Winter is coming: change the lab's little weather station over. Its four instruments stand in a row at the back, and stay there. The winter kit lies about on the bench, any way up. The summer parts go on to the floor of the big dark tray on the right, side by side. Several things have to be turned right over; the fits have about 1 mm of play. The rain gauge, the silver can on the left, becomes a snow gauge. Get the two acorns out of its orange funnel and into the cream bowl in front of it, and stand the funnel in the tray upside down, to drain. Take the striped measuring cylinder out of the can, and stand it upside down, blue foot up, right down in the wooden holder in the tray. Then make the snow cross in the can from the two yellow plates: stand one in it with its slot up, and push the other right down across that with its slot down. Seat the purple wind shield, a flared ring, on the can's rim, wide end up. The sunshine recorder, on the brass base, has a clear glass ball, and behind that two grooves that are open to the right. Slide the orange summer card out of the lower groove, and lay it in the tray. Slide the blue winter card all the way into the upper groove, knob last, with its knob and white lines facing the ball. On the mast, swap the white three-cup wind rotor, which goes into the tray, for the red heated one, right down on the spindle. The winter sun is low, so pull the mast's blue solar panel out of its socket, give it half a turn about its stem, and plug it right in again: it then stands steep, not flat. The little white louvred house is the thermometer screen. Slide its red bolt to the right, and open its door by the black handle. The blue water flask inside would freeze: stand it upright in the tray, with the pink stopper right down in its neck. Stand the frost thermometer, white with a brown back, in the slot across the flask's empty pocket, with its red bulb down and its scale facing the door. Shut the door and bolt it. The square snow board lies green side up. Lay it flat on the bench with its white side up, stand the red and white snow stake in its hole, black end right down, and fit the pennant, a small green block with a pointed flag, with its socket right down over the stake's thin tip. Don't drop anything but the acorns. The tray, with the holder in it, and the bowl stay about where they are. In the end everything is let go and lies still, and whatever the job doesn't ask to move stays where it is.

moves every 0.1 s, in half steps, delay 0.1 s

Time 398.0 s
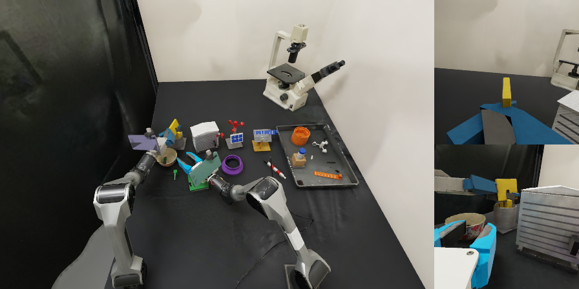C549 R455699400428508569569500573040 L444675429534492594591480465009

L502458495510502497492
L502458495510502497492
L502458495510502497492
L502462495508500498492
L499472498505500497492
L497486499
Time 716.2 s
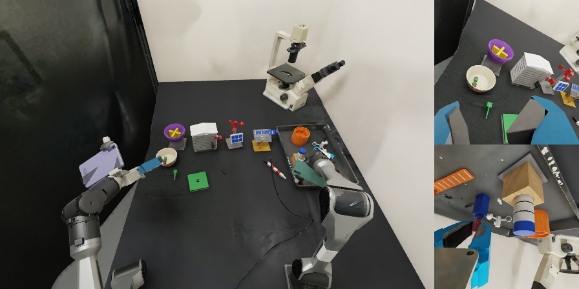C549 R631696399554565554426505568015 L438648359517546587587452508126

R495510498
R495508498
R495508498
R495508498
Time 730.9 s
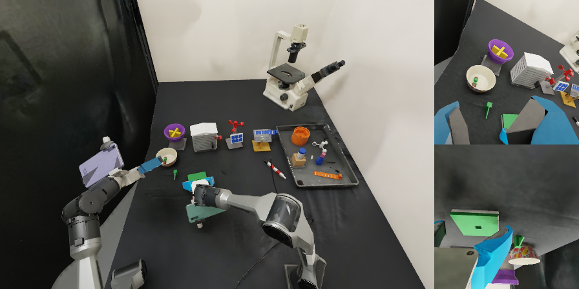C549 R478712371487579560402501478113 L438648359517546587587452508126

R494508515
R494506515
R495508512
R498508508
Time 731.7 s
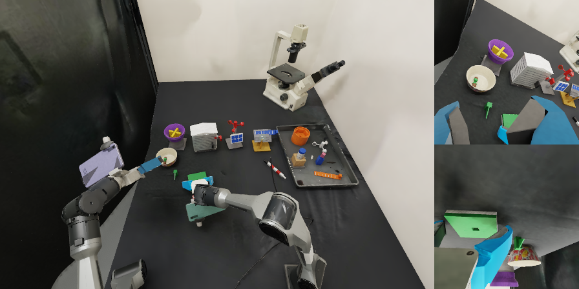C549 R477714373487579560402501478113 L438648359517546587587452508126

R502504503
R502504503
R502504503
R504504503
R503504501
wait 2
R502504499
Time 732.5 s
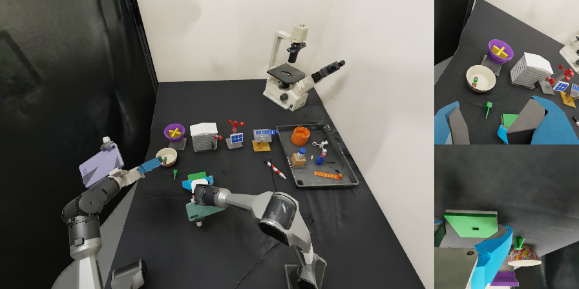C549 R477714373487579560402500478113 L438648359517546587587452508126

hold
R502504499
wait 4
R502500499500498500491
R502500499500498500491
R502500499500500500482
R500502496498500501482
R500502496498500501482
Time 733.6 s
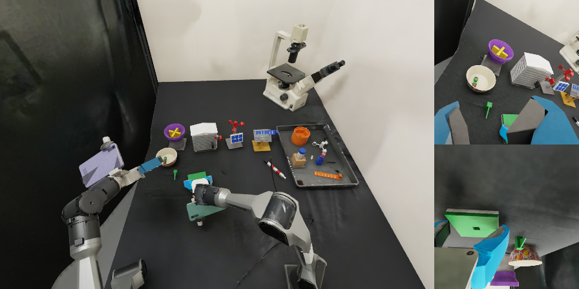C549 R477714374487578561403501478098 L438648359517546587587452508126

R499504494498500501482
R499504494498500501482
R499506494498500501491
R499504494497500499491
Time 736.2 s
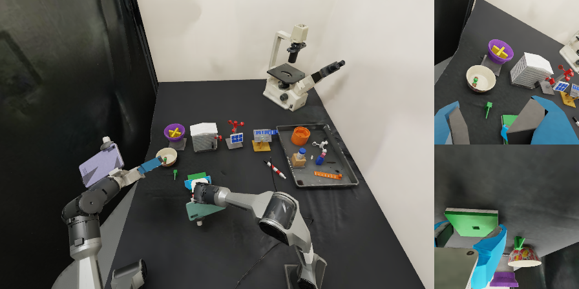C549 R477714373487579559403501477087 L438648359517546587587452508126

R500454504
R501444506
R498446508506498503490
R492452511507498505490
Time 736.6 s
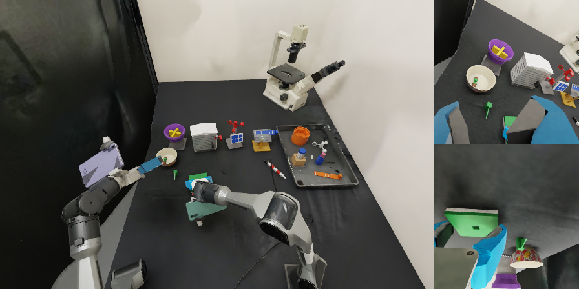C549 R478712372490581558402502479087 L438648359517546587587452508126

R490458510507498505490
R491462512507498505490
R491462512507498505490
R491462512507498505490
R491462512507498505490
R491462512507498505490
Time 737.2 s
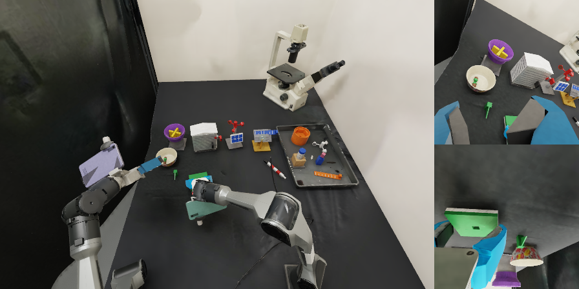C549 R478711372489581558402502479087 L438648359517546587587452508126

R492468511507498505490
R493478508505498502490
R496488505
R497494502
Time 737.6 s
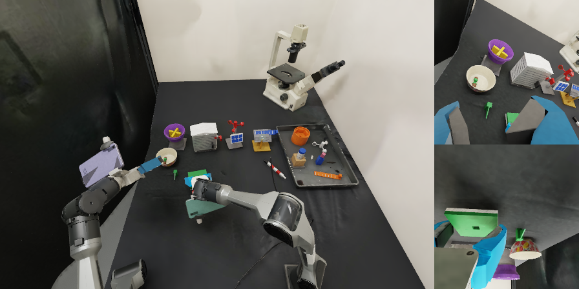C549 R478707373488579560402501478087 L438648359517546587587452508126

hold
hold
R501480506503502505490 L507500505496502493500
R504462511506504510490 L515500510494502485500
R505444522507510521490 L527496519493504474500
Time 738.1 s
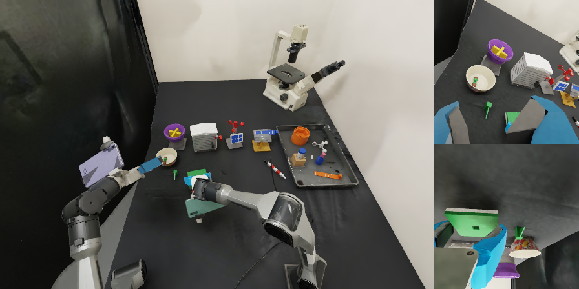C549 R477706374487579560402500479087 L438648359518546587587452508126

R507440528508514530490 L535496526491504464500
R506444536508518539490 L543498533487504457500
R509446541507518542490 L547494536487506452500
R508448539506518544490 L549492535486506450492
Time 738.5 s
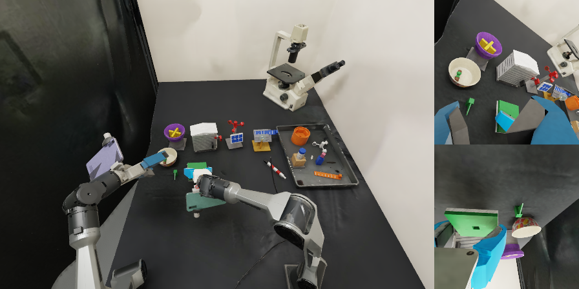C549 R478695378479573565402484486087 L443647363528546584577437509126

R505448538505516545490 L551490534486508450492
R502450533504512548490 L549490535484506450492
R500450530502512549490 L551486534484506450495
R500452525499508548490 L551484534485506449500
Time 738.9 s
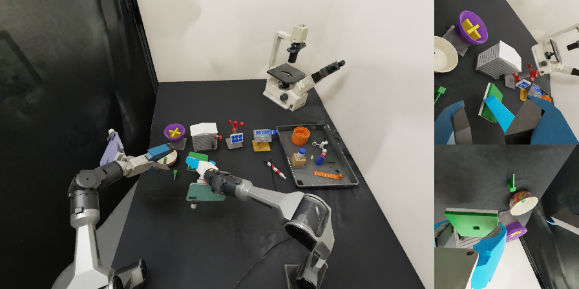C549 R479687384469564570408461495087 L450647369542544579558420513115

R499450523498506549490 L552484533484508450500
R500450521496504550490 L553484530484508450500
R499450519495504549490 L553482530484508450500
R499448514493502550490 L551482531484508450500
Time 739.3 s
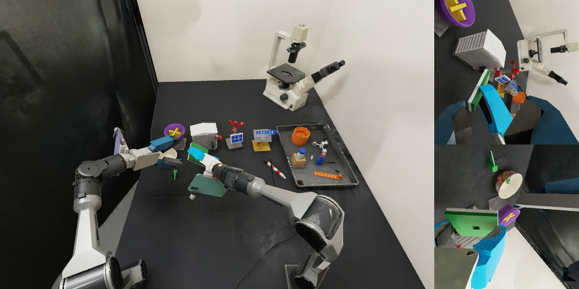C549 R479678389457554572422437501087 L457646375554537575535408520114

R498446513493500550490 L551482534482508451500
R497444511491496550490 L549482535483508452500
R496442509490496551490 L549482535485508456500
R495440507485494552490 L547486536486506462500
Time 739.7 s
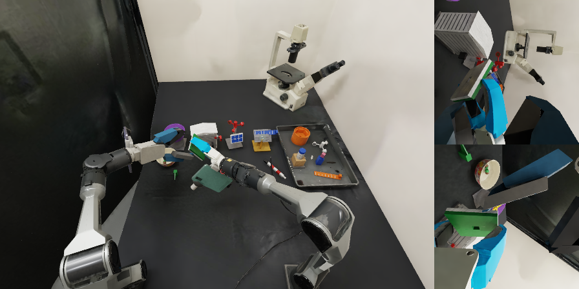C549 R479669392445544571442419505087 L463644382564529571511405528114

R494438506486490549490 L548488537487506468500
R497440502483488548490 L538492532492504477500
R497438502482486546490 L531494526497502486500
R498436501481486545490 L516496516498500492500
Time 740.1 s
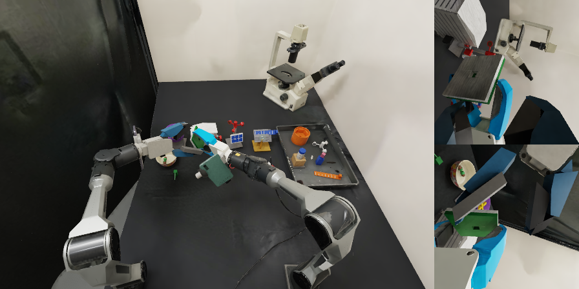C549 R479661394433533566465407511087 L470644387570523567498406534114

R497440499481486540490 L508494510
R497458499485488531490 L505492504
R499472498484488525490 L506494503
R500482500487488521490 L505494502
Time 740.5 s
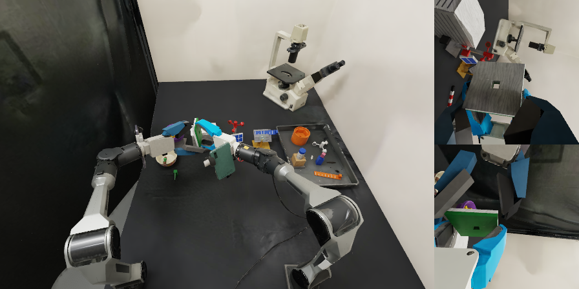C549 R479650395424524560484403518087 L471644389570522568497406534114

R502484499486488519490 L504496503
R502486499488490516490 L504496503
R503486498488490516490 L504496503
R504486500486490517490 L504496503
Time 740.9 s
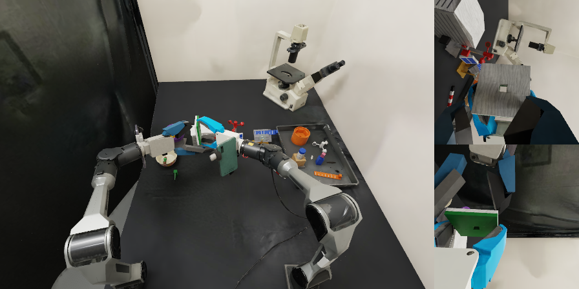C549 R480648395419521555491403523087 L471644389570522568497406534114

R504492500489492513490 L504496503
R504494500490494510490 L504496503
R503494498490494510490 L504496500
R503496501493494508490 L503496498
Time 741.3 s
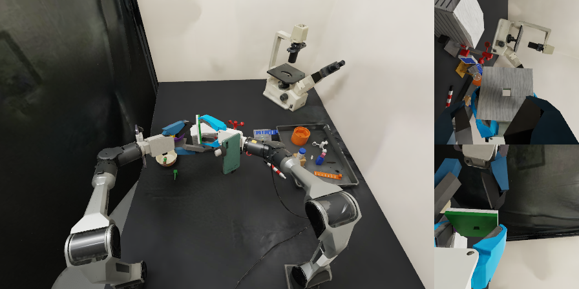C549 R481646394416519551496404529087 L471644389570522568496406534114

R501498502495496507490
hold
hold
hold
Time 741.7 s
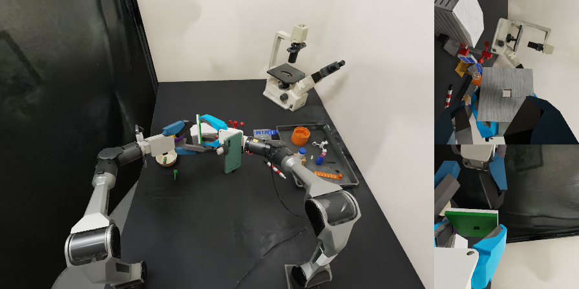C549 R481645394415518549497405531087 L471644389570522568495406535114

hold
hold
R502496503
R501494502
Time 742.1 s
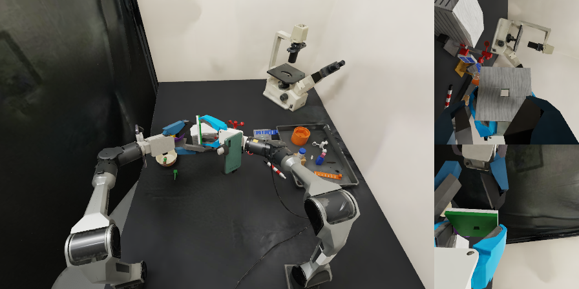C549 R481646394414518548498405532087 L471644389570522568495406535114

R501494502
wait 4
L513504511
L527508524502502499500
L532512533
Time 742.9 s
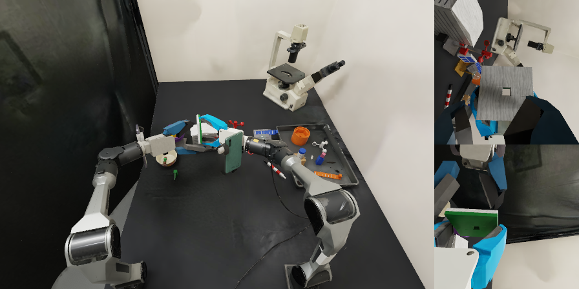C549 R481645394414517548499405532087 L473643389571521567496406535114

L528514535
L517512531
L515510526
L512508521
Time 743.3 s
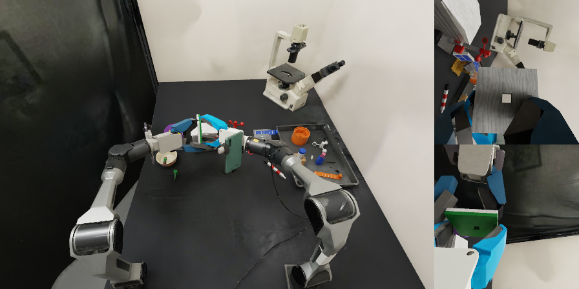C549 R481645394414517548499405532087 L478645394572521567495406535114

L511508519503498501500
L508508518
L508508518
L508510518
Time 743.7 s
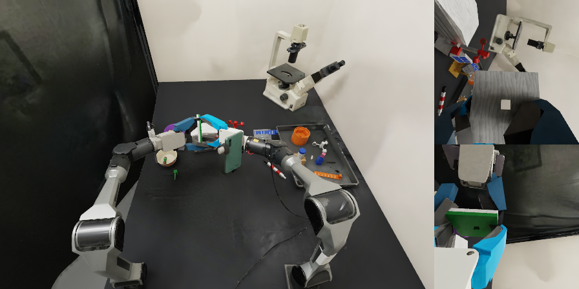C549 R481645394414517548499405532087 L481646396571520567494406534114

L507508517
L502508512
L500506509
L499506507
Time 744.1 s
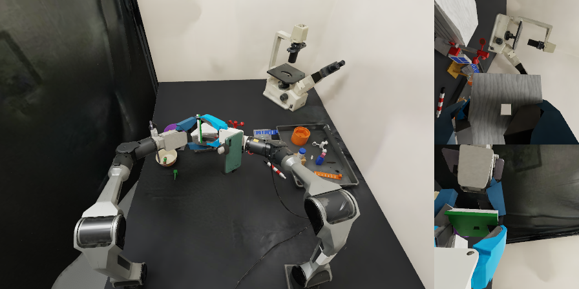C549 R481645394414517548499405532087 L482646397572520567494406534114

L497504506
L497504506
L497506506
L497506506
L497506506
L497506506
L497506506
L497506506
L496506505
L499504503
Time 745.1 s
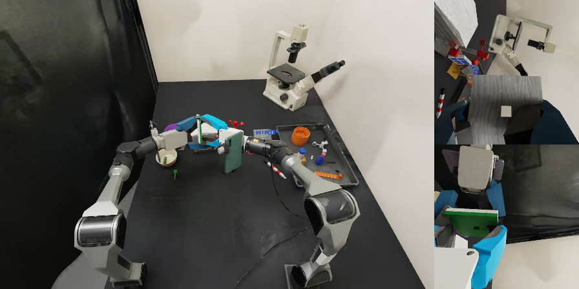C549 R481645394414517548499405532087 L482647398571520567495406534114

hold
hold
L500500500499500498491
L499498498499500498491
L499500498499500498482
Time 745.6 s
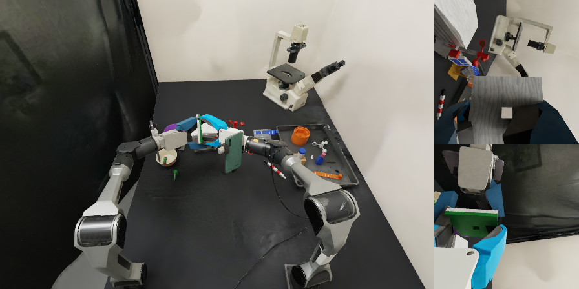C549 R481645394414517548499405532087 L482647398571520567495406534110

L499500498500500500482
L499500498500500500482
L499500498500500500482
L499500498500500500482
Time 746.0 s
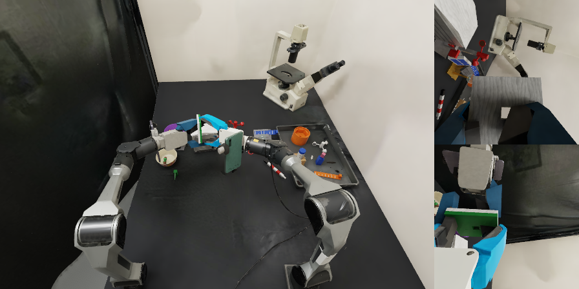C549 R481645394414517548499405532087 L482647398571520567495406534085

L499500498500500500482
L499502498500500500491
R500500500500500500528 L499500498500500500491
R500500500500500500528 L500500500500500500491
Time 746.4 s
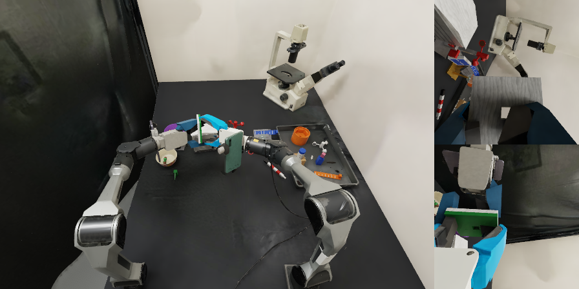C549 R481645394414517548499405532091 L482647398571520567495406533085

R500502500499500498518
R500506500
R500506500
R502510499
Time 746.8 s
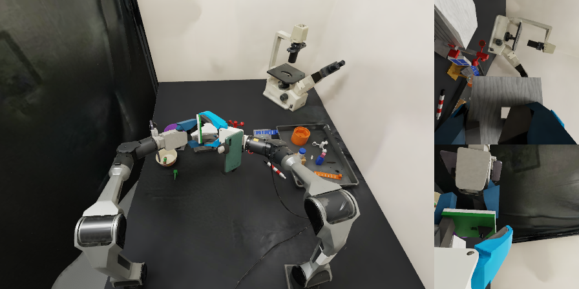C549 R481644395414516548500405531113 L482646398571520567495406533085

R502510499
R518508488
R536506478
R556504465
R567502456
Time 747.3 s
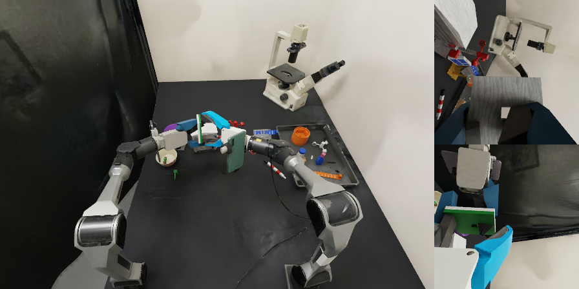C549 R483643394414516549500405531113 L482646398571520567495406533085

R564496458501502497500 L501510493501502506490
R556492465503506498500 L504520486503504514490
R548482476510516497500 L506536478506508527490
R548472487517524497500 L508546468508510535490
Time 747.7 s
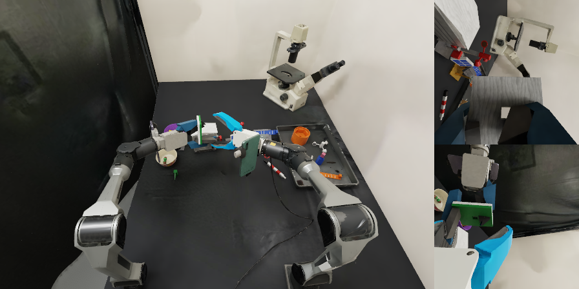C549 R495640388415515551501404529113 L482649398571522567498406533085

R557466500520534498500 L508550461512512542490
R568466511520540496500 L508552457514514545490
R578474514517546493500 L505552456515516547490
R585482510514546492500 L502554458515518547490
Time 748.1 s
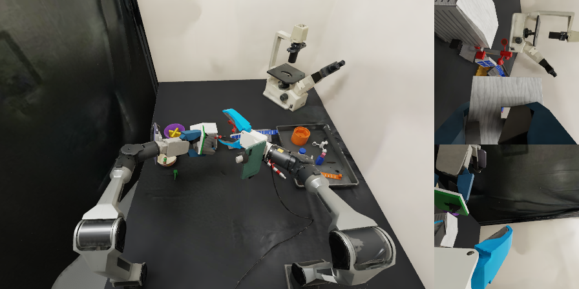C549 R503633388424509565504402518113 L483656393570533563518406529085

R592498506509546491500 L499552462515516547490
R595510502503544489500 L496550463514516545490
R573516500500534491500 L494536473511512533490
R573524496495530491500 L495532475512512530490
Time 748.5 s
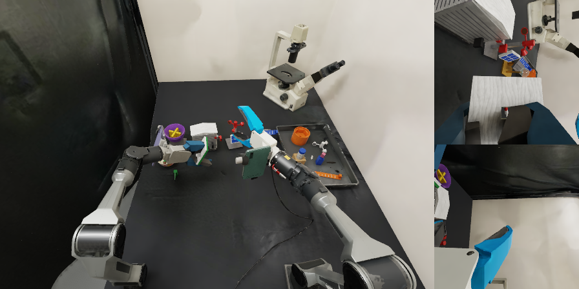C549 R519628389445505584504400509113 L484667386566547558545413520085

R578530491492530490500 L495532475513512532490
R574532489491530489500 L494530476513512532490
R576536485490530490500 L492530477513514532490
R580542483487530489500 L492530477513514532490
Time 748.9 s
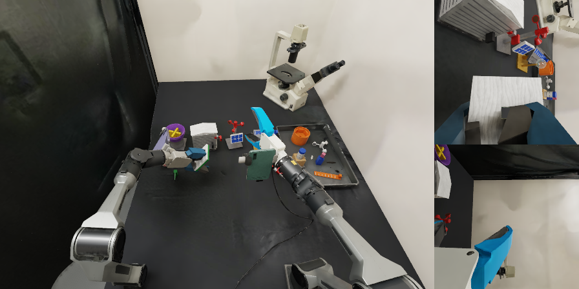C549 R530629389459508591502400509113 L484672382563554556557419513085

R581544480485528490500 L492530477512514530490
R581548478481526490500 L490528478512514530490
R579550474479526491500 L491528480515514531490
R581552473478526489500 L491528480515514531490
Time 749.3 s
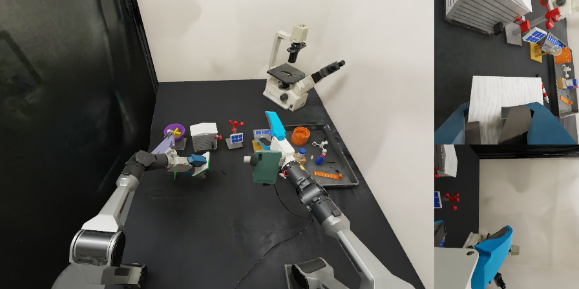C549 R545633386476516596500401516113 L484678378559561553571430503085

R579554470475524491500 L489528481515516531490
R580552467476524493500 L489526481515516531490
R577546466476522493500 L489526481515518531490
R575544463473520492500 L489526481516518530490
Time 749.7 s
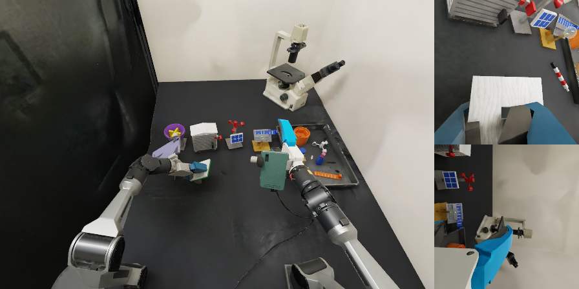C549 R558641381491528595501404529113 L484684374554567551581441492085

R575544458470518491500 L489526483517518531490
R568546458471516493500 L490522485516518530490
R562548452467512493500 L489524483517520531490
R563548445464510493500 L488526482518522533490
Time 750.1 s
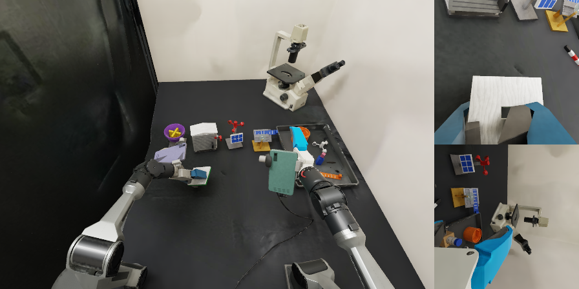C549 R568646376500541591502409541113 L483689371549571550586453482085

R546538451469506494500 L489520488516518528490
R531532453471500498500 L489522488517520531490
R528526455471498498500 L488526486521524534490
R516516463476492497500 L489532483522528536490
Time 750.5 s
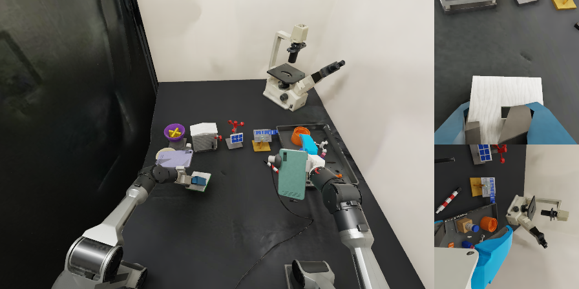C549 R578651368505556582504417556113 L483695366543576549590470468085

R507514471480490497500 L490536483522532536490
R501516481486492499500 L491540489518528533490
R499516487488492500500 L493538495517524527490
R502516492490496499500 L494524501513516520490
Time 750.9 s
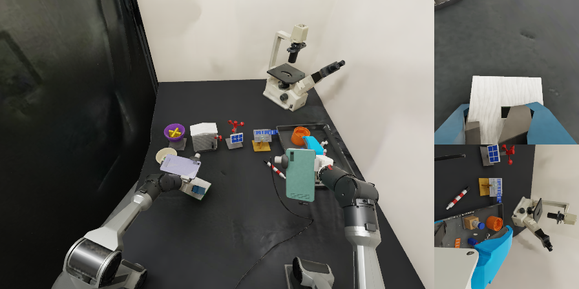C549 R579650364502562579502421562113 L482702362538579548587486453085

R502516495492496498500 L494522506511510512490
R502518495493498499500 L495522507508506510490
R503518496493500499500 L493526508506504506490
R501518497493500499500 L495522507505502504490
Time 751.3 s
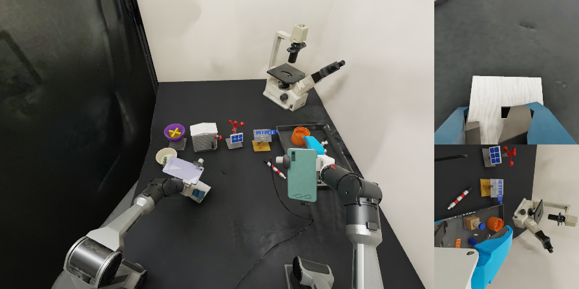C549 R580650363501563578501422563113 L482707361536580549585494448085

R501518497493500499500 L497520506505502504490
R503518496493500499500 L499518507
R503520494495500498500 L499514507
R503520494495500498500 L498514508
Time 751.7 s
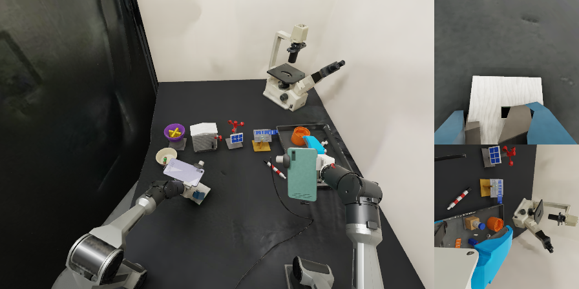C549 R580650363501563578501422563113 L482710362535580549585495448085

R502520495495498498500 L497516506
R502520495493498499500 L497510506
R502520495493500499500 L497506506
R501522493493500499500 L498502505
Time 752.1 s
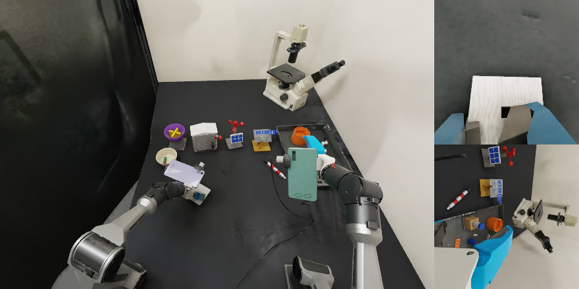C549 R580649363500563578501422563113 L482712362535580549585495447085

R502520495493500499500 L498502505
R503520494494500497500 L498502505
R502520495495500498500 L497502506
R502520495493500499500 L496500505
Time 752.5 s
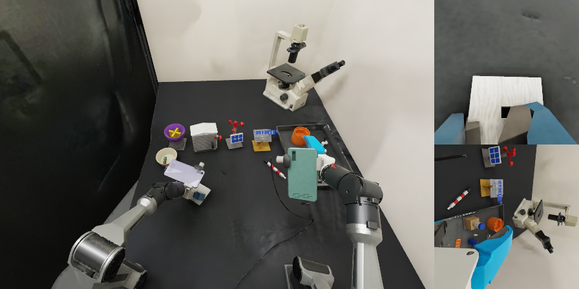C549 R580649363500563578501422563113 L482712362535580549585495447085

R503520494495500498500 L496500505
R503518494495500498500 L497502504
R502520495495500498500 L497500504
R502520495493500499500 L498500505
R502520495493500499500 L497502504
R502518495495500498500 L496502505
R502520495495500498500 L496502505504502503522
R504520495495500498500 L497502504502504503522
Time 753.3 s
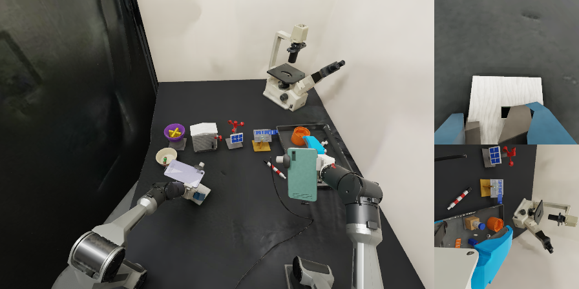C549 R580650363501563578501422563113 L482712362535580549585495447088

R503520494495500498500 L494498501502502503513
R502520495495500498500 L491494496
R502520495493500499500 L489490492
R502520495493500499500 L487484489
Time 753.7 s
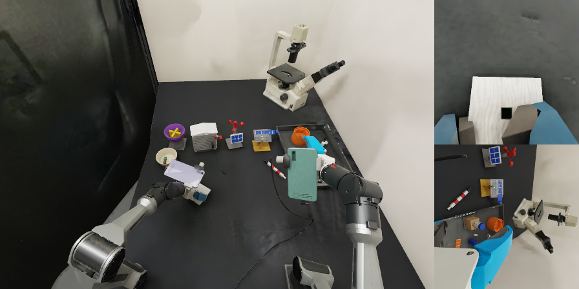C549 R580650363501563578501422563113 L482712362535579549585495447105

R502520495495500498500 L483478486
R502520495495500498500 L480474484
R504520495495500498500 L476470481
R504518495495500498500 L476468481
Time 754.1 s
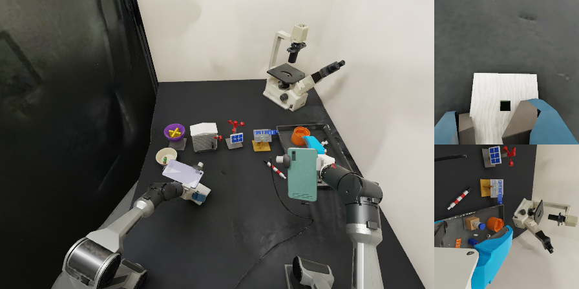C549 R580650363501563578501422563113 L481709359536579549585495447105

R502518495495500498500 L480478488
R502520495493500499500 L485486494
R502520495493500499500 L489492501
R502518495495500498500 L490492503
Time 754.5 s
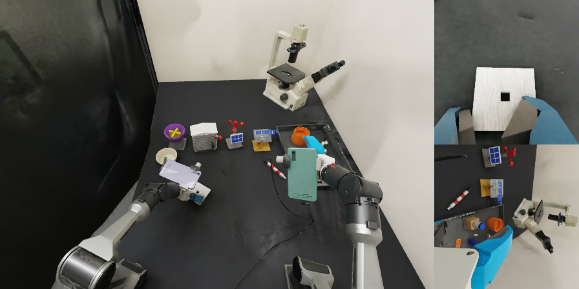C549 R580650363501563578501422563113 L479706357536580549585495447105

R502518495495500498500 L490492503
R502520495495500498500 L490492503
R504520495495500498500 L491492505
R504520495494500497500 L490492503
R502520495494500497500 L490492503
R503518494495500498500 L491492505
R504518495 L491494505
R504518495 L491494505
